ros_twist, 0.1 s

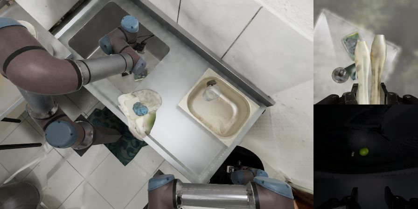R 436 -548 509, -18 24 -95, -98 -4 17, 49. L 486 403 869, -22 6 -97, -89 -42 17, 40. Camera 264 -24 1893, 13 12 -98, 66 -75 0

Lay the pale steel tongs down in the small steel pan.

right_twist: {linear: {x: 0.000, y: -0.001, z: 0.232}, angular: {x: 0.00, y: 0.00, z: 0.00}}
right_gripper: {position: 0.049}
left_twist: {linear: {x: 0.074, y: -0.236, z: 0.145}, angular: {x: -0.04, y: -0.01, z: 0.01}}
left_gripper: {position: 0.000}
